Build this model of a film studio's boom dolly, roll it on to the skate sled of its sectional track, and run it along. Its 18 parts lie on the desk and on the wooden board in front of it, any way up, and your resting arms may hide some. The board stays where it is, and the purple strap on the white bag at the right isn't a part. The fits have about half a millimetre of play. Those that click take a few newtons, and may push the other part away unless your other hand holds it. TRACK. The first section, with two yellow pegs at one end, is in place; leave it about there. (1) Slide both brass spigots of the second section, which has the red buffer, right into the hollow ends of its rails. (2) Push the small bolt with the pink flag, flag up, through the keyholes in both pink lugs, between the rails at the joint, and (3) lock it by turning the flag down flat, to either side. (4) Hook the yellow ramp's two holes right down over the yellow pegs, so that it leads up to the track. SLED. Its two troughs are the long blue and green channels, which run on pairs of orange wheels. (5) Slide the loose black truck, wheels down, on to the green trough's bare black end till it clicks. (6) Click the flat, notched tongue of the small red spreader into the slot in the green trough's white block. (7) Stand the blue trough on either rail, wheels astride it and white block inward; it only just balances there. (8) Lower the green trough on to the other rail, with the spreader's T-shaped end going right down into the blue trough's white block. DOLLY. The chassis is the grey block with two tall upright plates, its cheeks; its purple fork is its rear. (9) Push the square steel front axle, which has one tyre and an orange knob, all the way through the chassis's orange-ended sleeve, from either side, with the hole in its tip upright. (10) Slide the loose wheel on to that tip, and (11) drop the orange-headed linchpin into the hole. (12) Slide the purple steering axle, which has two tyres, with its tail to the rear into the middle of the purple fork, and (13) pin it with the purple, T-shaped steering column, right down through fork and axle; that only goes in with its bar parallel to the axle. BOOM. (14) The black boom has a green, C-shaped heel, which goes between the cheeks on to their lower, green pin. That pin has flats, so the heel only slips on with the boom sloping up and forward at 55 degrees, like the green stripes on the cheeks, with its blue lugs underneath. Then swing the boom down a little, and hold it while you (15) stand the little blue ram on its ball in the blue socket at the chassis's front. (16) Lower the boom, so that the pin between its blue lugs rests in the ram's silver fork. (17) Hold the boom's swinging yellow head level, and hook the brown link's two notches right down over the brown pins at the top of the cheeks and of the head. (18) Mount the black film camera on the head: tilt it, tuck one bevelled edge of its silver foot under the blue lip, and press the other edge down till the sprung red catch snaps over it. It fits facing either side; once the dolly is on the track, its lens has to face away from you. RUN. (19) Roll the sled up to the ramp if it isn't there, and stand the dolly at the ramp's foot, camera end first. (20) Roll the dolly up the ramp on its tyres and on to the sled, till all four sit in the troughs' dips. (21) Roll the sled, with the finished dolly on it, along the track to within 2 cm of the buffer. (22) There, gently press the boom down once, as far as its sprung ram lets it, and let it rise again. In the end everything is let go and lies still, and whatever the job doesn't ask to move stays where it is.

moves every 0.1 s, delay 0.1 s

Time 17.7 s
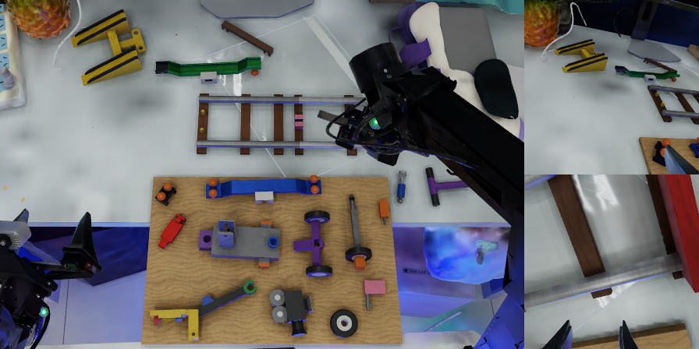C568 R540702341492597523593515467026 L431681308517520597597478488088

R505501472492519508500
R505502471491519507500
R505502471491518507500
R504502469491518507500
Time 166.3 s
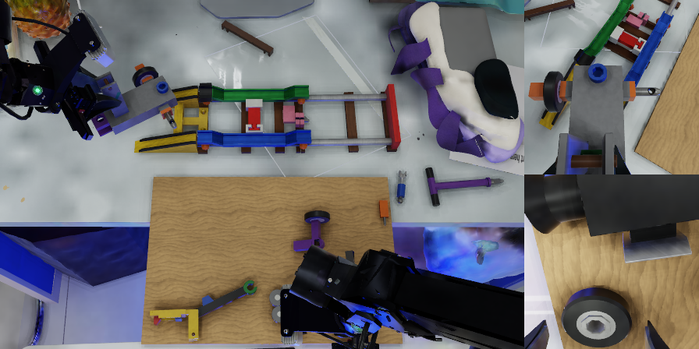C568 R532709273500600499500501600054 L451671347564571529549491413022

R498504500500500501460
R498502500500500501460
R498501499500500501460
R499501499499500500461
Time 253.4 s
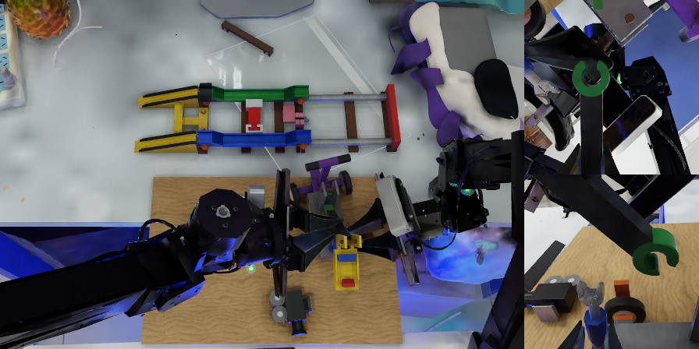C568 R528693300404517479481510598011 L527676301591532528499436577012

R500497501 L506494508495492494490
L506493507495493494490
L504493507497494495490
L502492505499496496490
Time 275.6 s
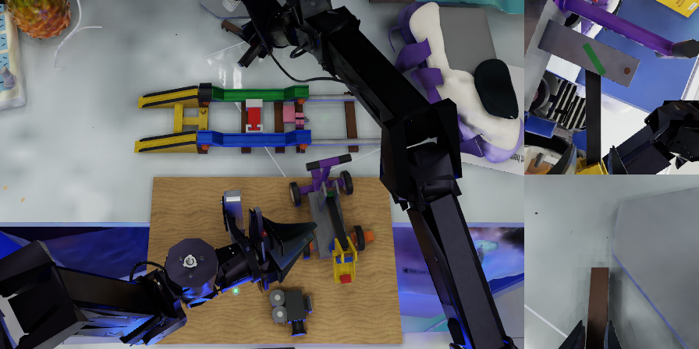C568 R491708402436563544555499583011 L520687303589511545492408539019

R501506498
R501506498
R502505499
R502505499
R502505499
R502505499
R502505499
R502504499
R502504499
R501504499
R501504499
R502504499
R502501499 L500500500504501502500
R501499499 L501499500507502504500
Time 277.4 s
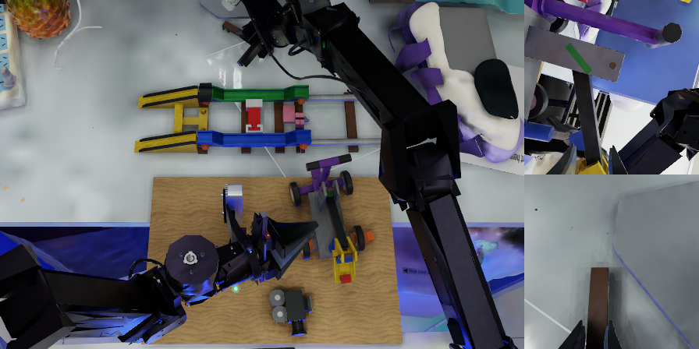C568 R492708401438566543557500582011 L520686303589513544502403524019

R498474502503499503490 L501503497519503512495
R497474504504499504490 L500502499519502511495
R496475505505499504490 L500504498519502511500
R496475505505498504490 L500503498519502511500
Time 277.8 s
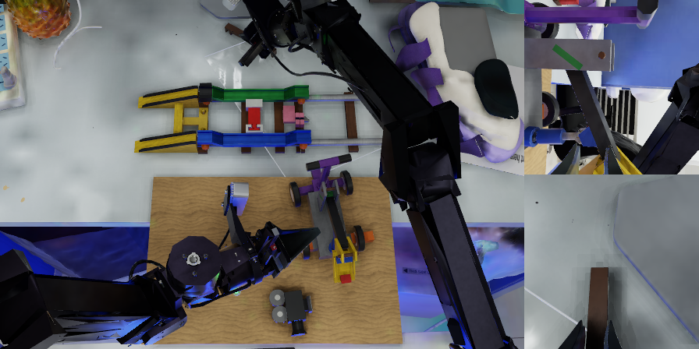C568 R493708400440568541557501582011 L520687302589516543517401502015

R496475505505498504490 L500505497519503511500
R496475505505498504490 L500506497519502511500
R495476505505498504490 L500506496519502511500
R495480504505498504490 L500506496519503511500
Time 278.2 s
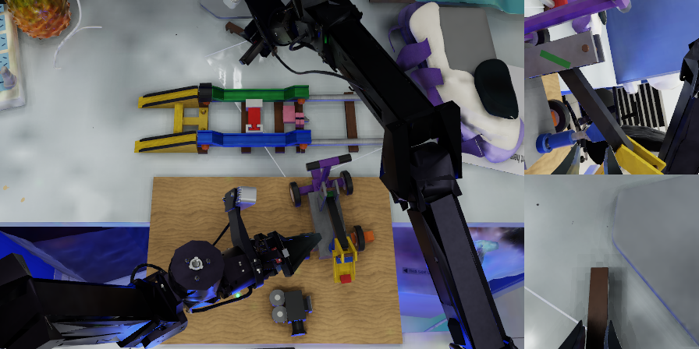C568 R493706400439568542557501582011 L520687301588518543529407479015

R496488503503499503490 L499507496519503511495
R498496502 L499508496519503511495
L500508495520503511500
L500507496520503511500
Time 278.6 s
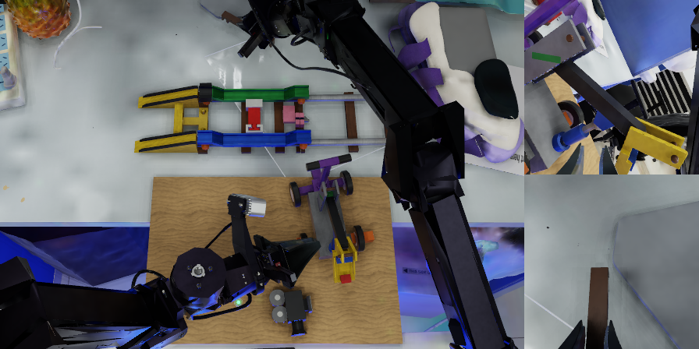C568 R492701401437564543556499583011 L520689299588520543540419457010

R500502499 L500506496520503510500
R500502499 L500506496519502510500
R500502500 L501506496519503510500
L501506496519503511500
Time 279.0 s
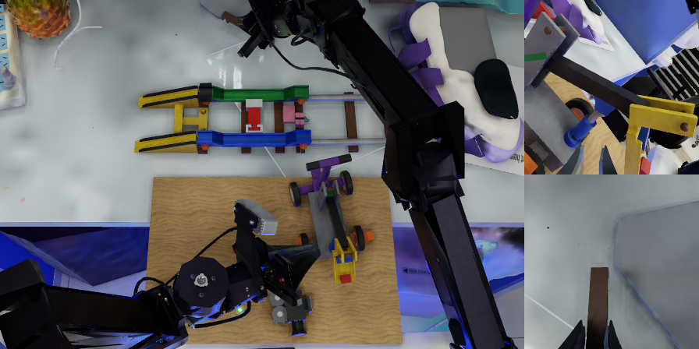C568 R492701401437564543556500583011 L520691297587521544547437438010

L501507496519503511500
L501507495519503511500
L501508496519504511500
L502506496519504511500
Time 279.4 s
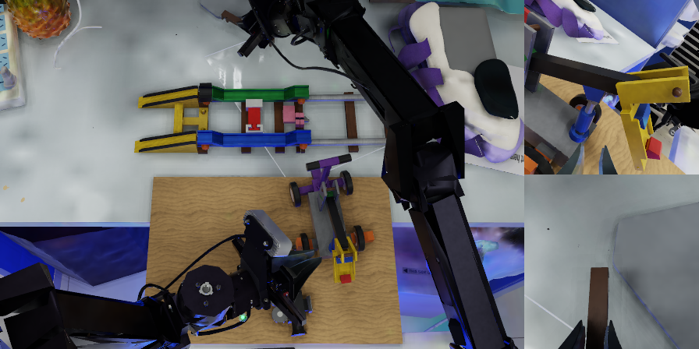C568 R492701401437564543556500583011 L521693296587523544550460424010

L503506496519504511500
L503507496519504511500
L504508497517504511490
L505507498516504510490
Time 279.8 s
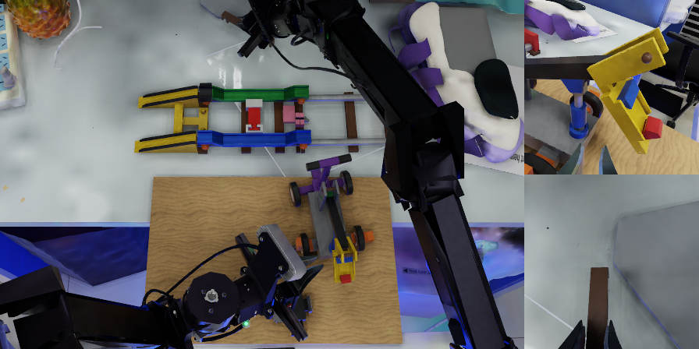C568 R492701401437564543556500583011 L522694294586525544549485414006

L510506502511503507500
L514507505507501505500
L514505503503500502500
L512504500
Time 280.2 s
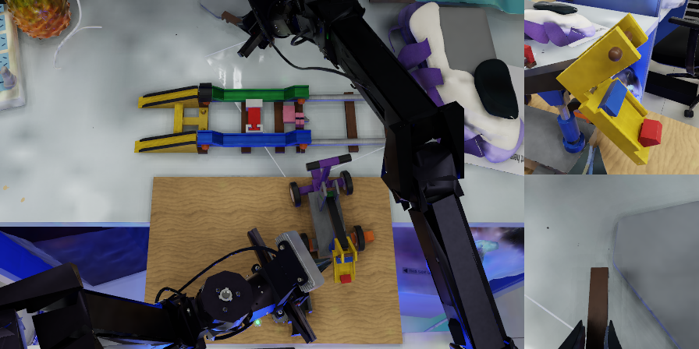C568 R492701401437564543556500583011 L526695295586526544546499411000

L507500493
L504497488
L501494486
L501492488
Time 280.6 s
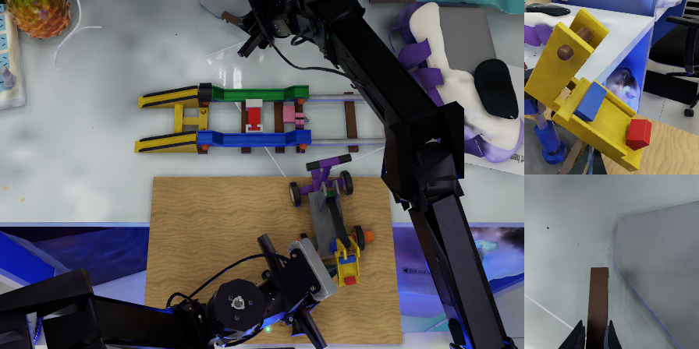C568 R492701401437564543556500583011 L529695292586526544545501411000

L500495492
L500496495
L500495496
L500494495
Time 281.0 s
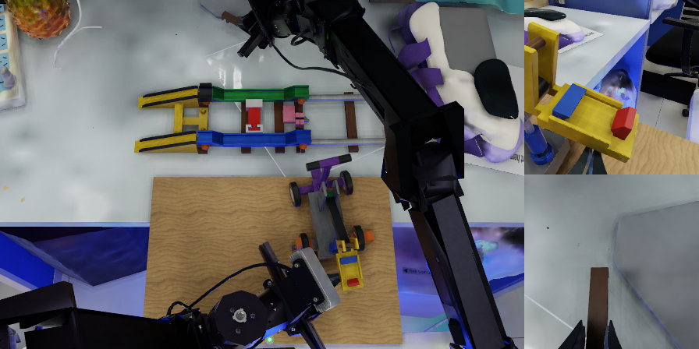C568 R492701401437564543556500583011 L530692288586526544546501411000

L500494496
L500497498
L501497498
L501495497
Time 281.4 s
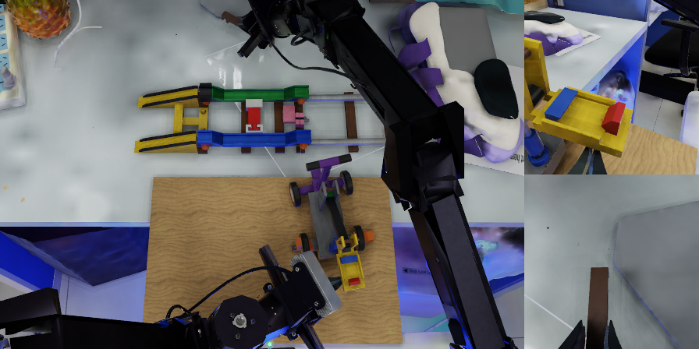C568 R492701401437564543556500583011 L530690287586526544546501411000

L501494498
L500497500
hold
hold
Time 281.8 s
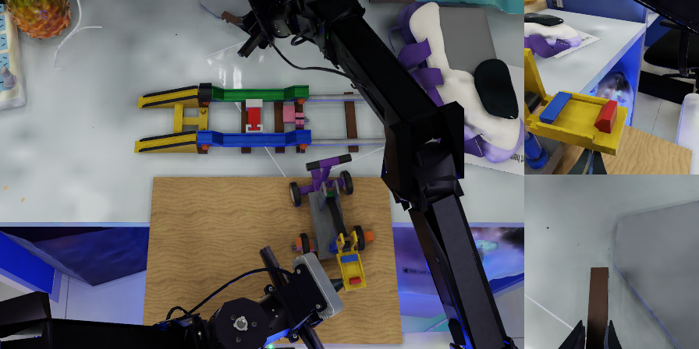C568 R492701401437564543556500583011 L530689286586526544545501411000

hold
R504494491500502500490
R507489483500503499490
R512474473501507499490
R515462466503509499490
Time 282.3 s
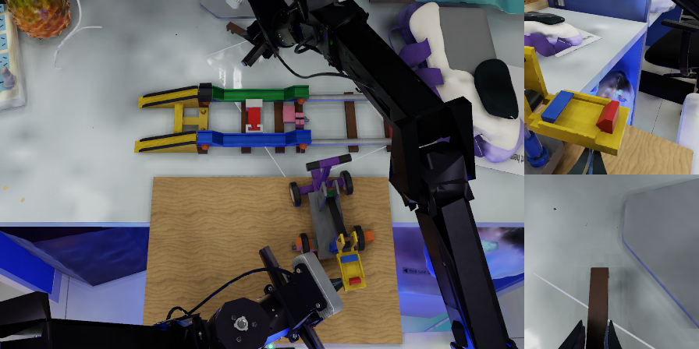C568 R495702396439567542558502581011 L530689286585526545546501411000

R514464466501510499490
R512471470500510499490
R512479472498510498490
R513481471497510497490
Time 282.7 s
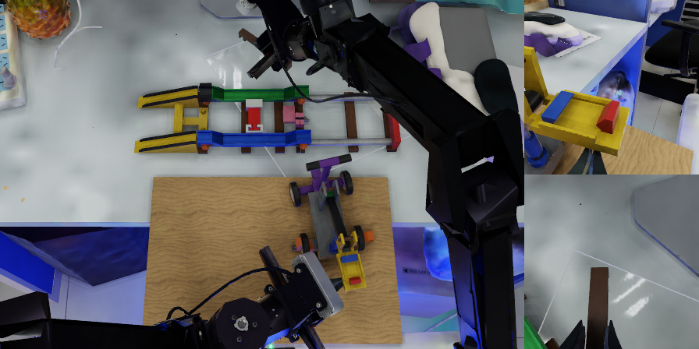C568 R500690383445568548567502574011 L530689286585526545546501411000

R512480469497510497490
R512481468496510498490
R513482468495510497490
R514483468495510497490
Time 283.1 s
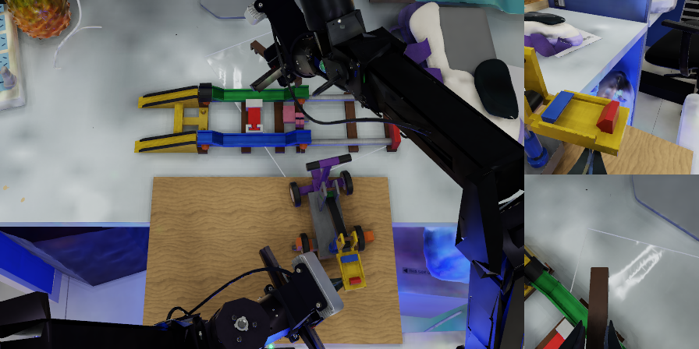C568 R504682371452572551575503567011 L530689286585526545546501411000

R513485467495510497490
R513486466495511497490
R513487465495511496490
R514487466496511496490
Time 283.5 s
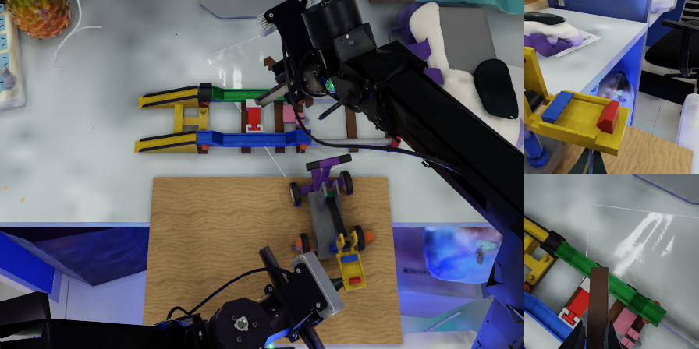C568 R508676359460576551582504557011 L530689286585526545546501411000

R514488466496510496490
R515489465496510495490
R515489465495510495490
R515491465496511495490
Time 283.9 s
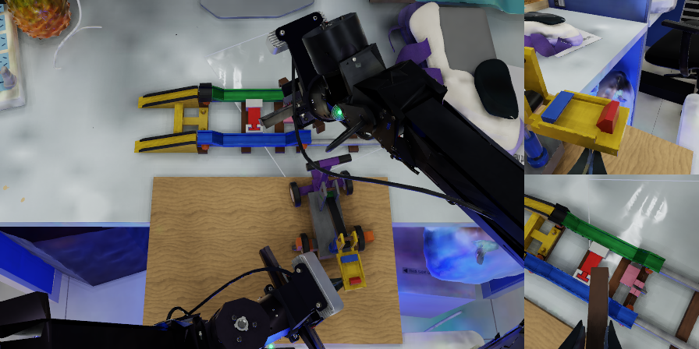C568 R513670346469580551588503548011 L530689286585526545546501411000

R515493464496511495490
R516493464496510495490
R516495464497510496490
R516499463497510495490
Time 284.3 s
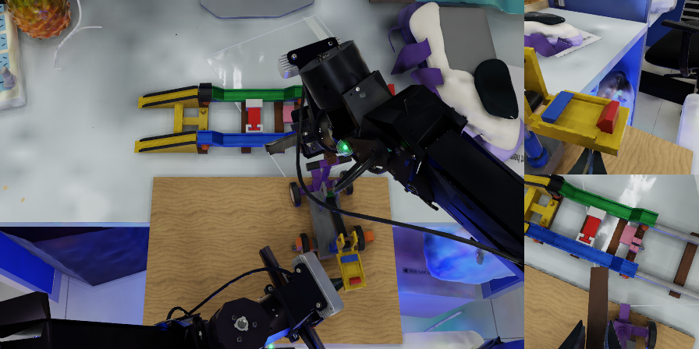C568 R517666333478584550592502538011 L530689286585526545546501411000

R516500464497510495490
R515507469497510496490
R514512475498509497490
R513514480498508498490
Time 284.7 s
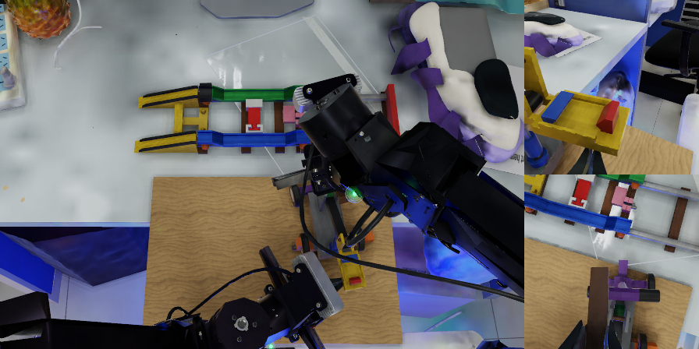C568 R522666320485586548596500529011 L530689286585526545546501411000

R511510485499506498490
R509508489500505498490
R507509493500504498490
R506509496500504498490
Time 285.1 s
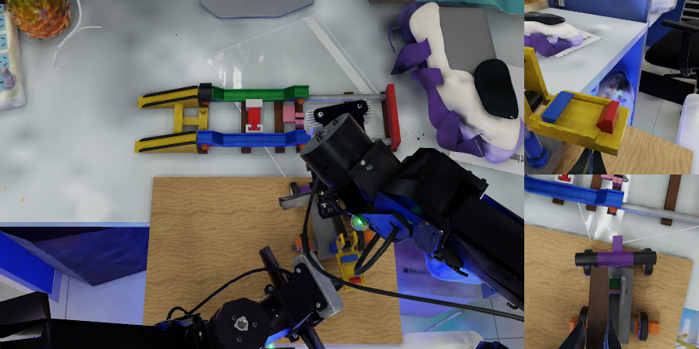C568 R524670314488588546597501523011 L530689286585526545546501411000

R505508498500504499490
R505507499500503499490
R505507499
R504508498500502499490
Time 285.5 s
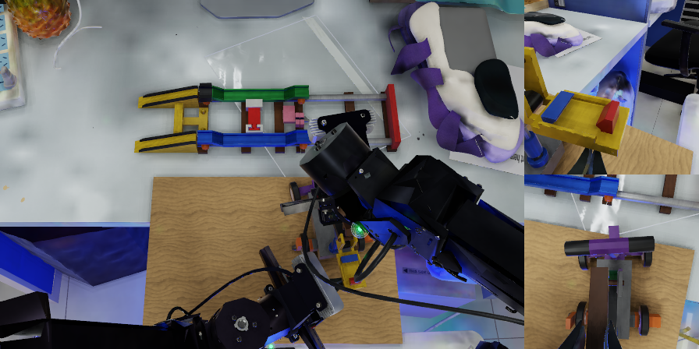C568 R525673312490589545598501520011 L530689286585526545546501411000

R503506498
R502503500
R502501501
R502501501
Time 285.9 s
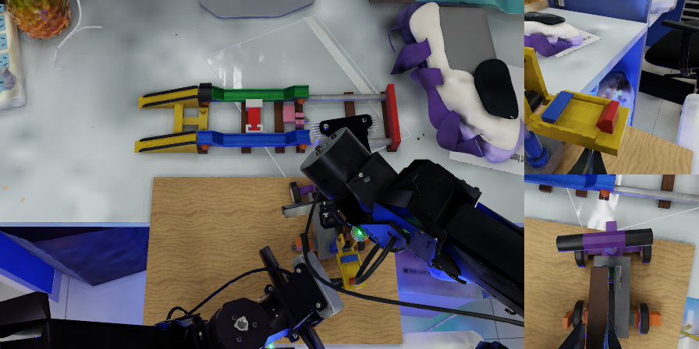C568 R526675312490589545598502518011 L530689286585526545546501411000

R502501500
R502501500
R502501501
R502500501
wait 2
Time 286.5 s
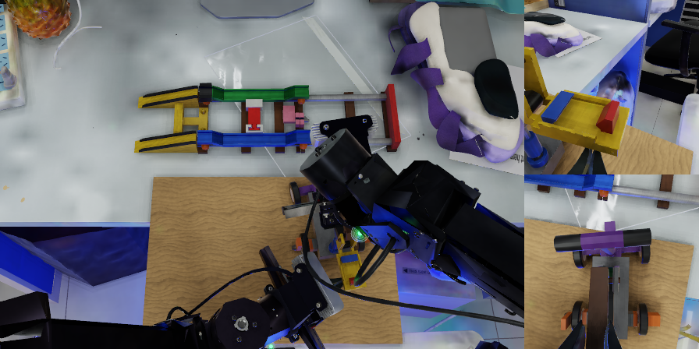C568 R526675312491589545598501518011 L530689286585526545546501411000

hold
R501502500
R500503501
R500505502498501500490
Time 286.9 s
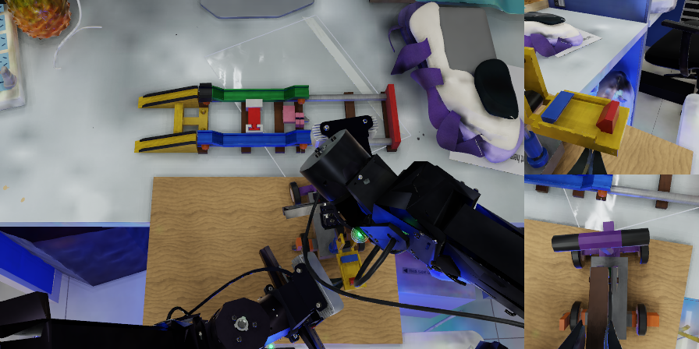C568 R526675312491589545598501518011 L530689286585526545546501411000

R499507503
R499506502
R498504501498500501490
R498504500
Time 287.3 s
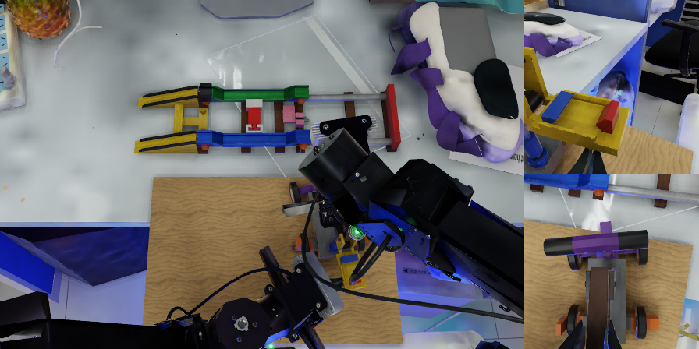C568 R526677313492589545599500517011 L530689286585526545546501411000

R498504500
R498502500
R499502499
R499501499
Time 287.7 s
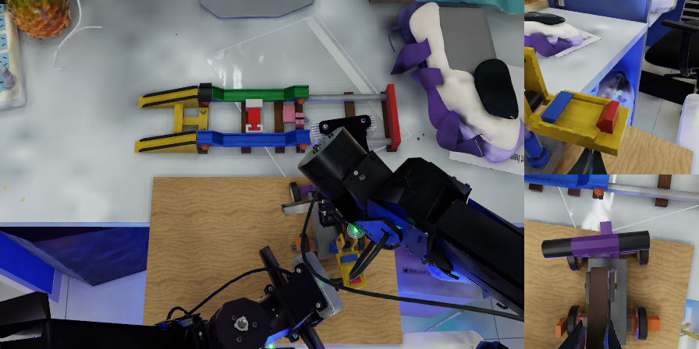C568 R526678313492589544599500517011 L530689286585526545546501411000

R499501499
hold
hold
hold
hold
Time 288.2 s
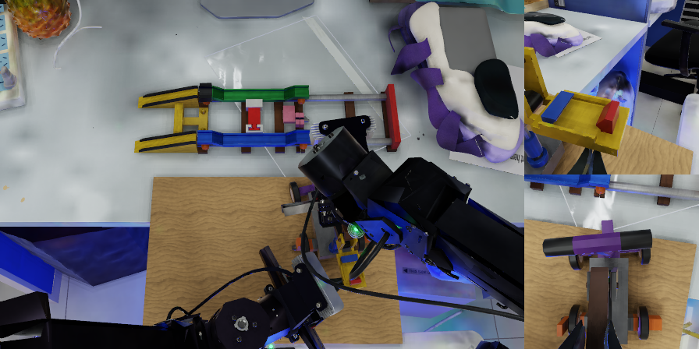C568 R526678313492590543599501517011 L530689286585526545546501411000

R499501500499499501490
hold
hold
R499501499
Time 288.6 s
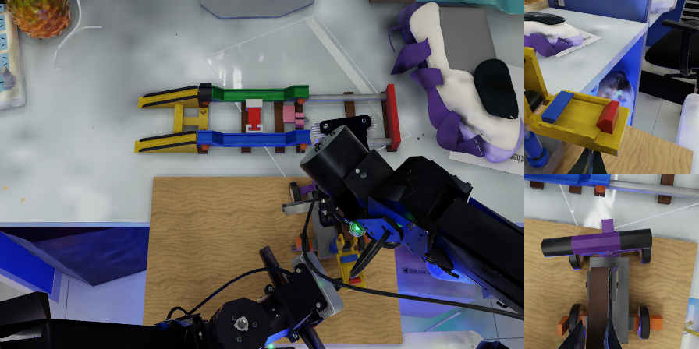C568 R526678313491590543599502517011 L530689286585526545546501411000

hold
R500501499
R500501500
R499501500500500501490
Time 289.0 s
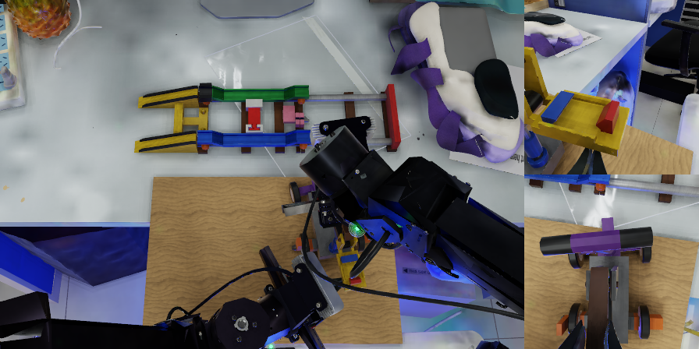C568 R526679313491590542599502517011 L530689286585526545546501411000

hold
R500500500
R499500499
hold
hold
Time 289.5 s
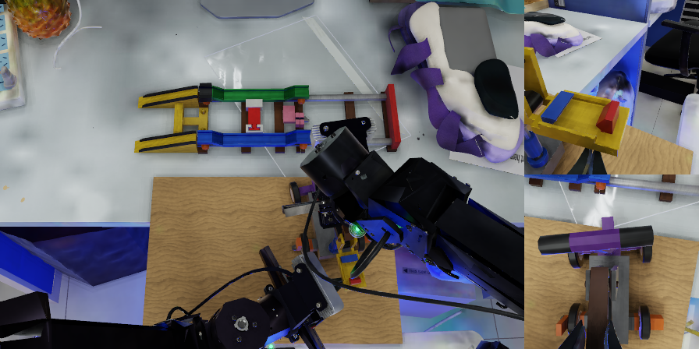C568 R526679313491590542599502517011 L530689286585526545546501411000

R499500499
R500501499
hold
R500502499
R500503499
R500504498
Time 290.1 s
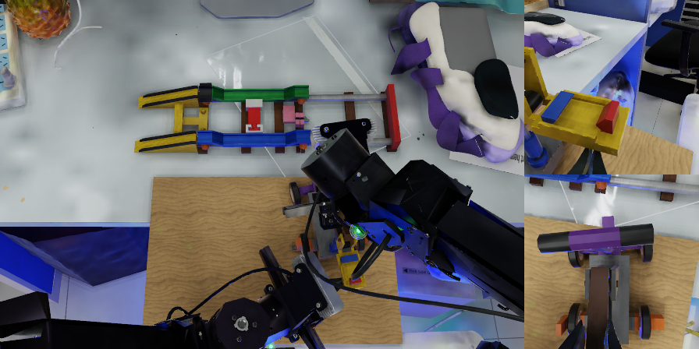C568 R526679312490590542598503517011 L530689286585526545546501411000

R500504498
R500504497
R499503498
R499503499
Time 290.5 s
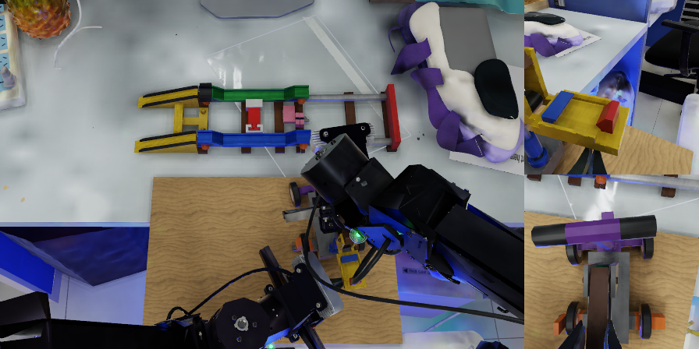C568 R526681312490590542598502518011 L530689286585526545546501411000

R499503499
R500503498
R500502497
R500502497
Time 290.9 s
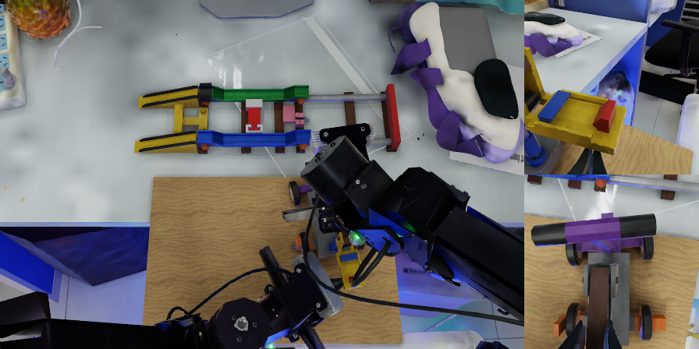C568 R526681312490589544598502517011 L530689286585526545546501411000

R500502497
R500502497
R500502498
R500502498
R500502498
R500502498
R500502498
R500502498
R500502498
R500502498
R500502499
R500501499
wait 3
R500501499499500500514
R500501499499500500510
R500501499499500500507
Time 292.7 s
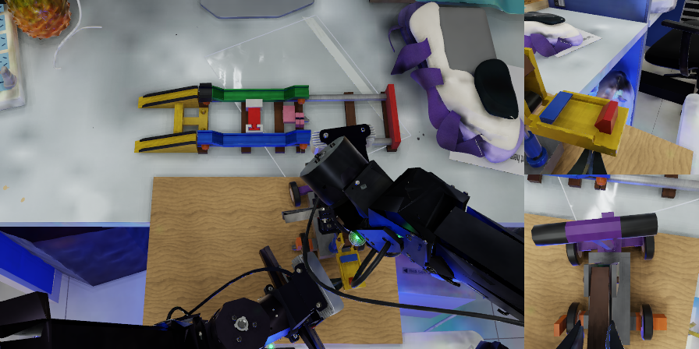C568 R526682310490591541598503518017 L530689286585526545546501411000

R502494507504502499500
R501493509505502500500
R501494508505502500500
R501496505503501500500
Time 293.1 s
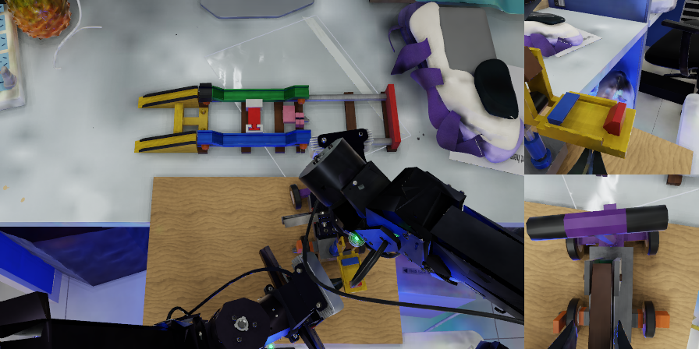C568 R526682310490591540598503518021 L530689286585526545546501411000

R501497503
R500495500
R501493499
R502485494501500500500
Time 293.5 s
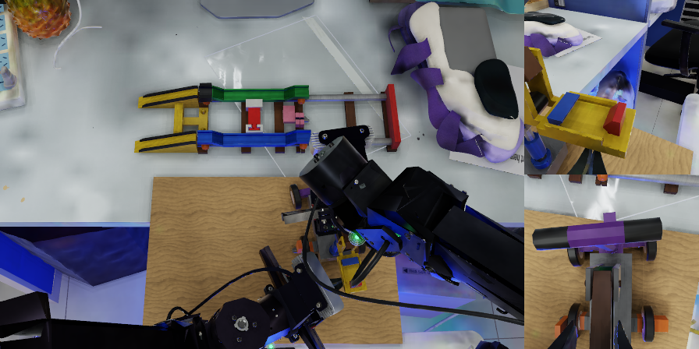C568 R526681311490590542598503517021 L530689286585526545546501411000

R503479490
R506475487504497498500
R510476486506494497500
R514480487509490495510 L500502499
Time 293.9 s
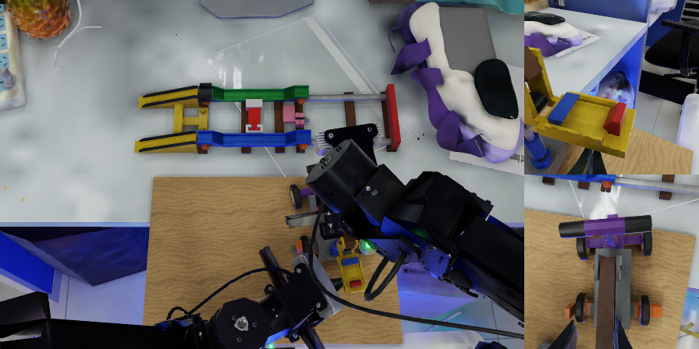C568 R527673308488588545598503520021 L530689286585526545546501411000

R515482490511487494510 L499504499
R515485490513486493512 L492503496
R514486491513486493507 L484502493
R514486491513486493510 L480499493498498501514
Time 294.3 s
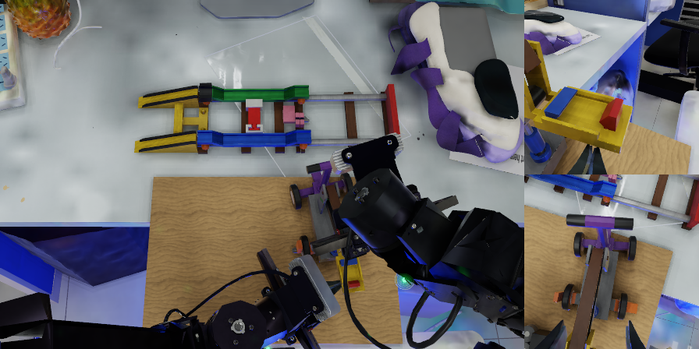C568 R532665304484581556594495534034 L528689285586526544546501411000

R513485492514486493507 L480496495496495502506
R513485492514487493510 L484501501491491506505
R513484492514487493507 L488508506488489509500
R513484492514488493511 L490511508486487510507
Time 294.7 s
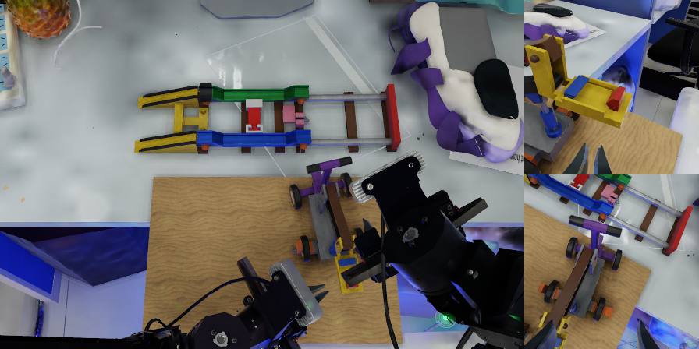C568 R537658300478571567587482547046 L523687283582531548551496414005

R513485492514488493507 L490512506486487510506
R513485492514488493510 L490511505486486509509
R513485492513488493507 L490511504486486509506
R512485492513489493511 L489511503485485509509
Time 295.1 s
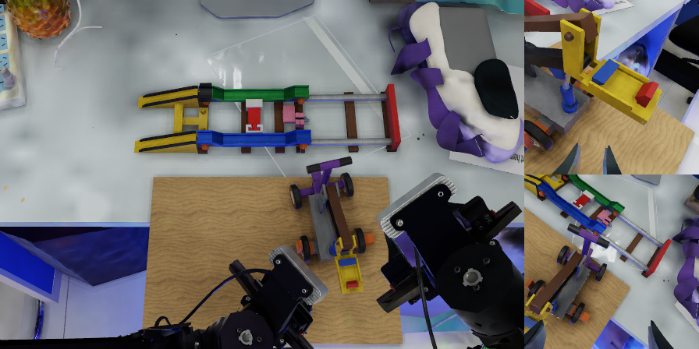C568 R543651297470558576578469555059 L520689285571547553565488425015

R512486491513489492507 L489511502485485508507
R513486491513489492510 L488512500485485508510
R514486491514489493507 L489513499486485508507
R510489493511490494507 L489513497486485509510
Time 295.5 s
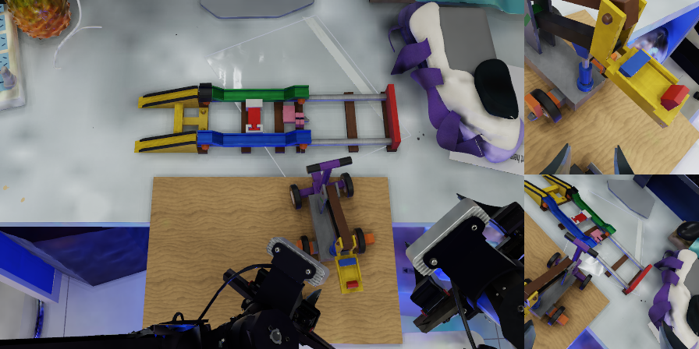C568 R548645293461546580567455559072 L518691285558561554577479440027

R508492496508493495500 L488513496486485509507
R502497498504496496500 L488513496486484509510
R498500498501497498500 L488514495487484509507
R498501500 L488513493487484509510
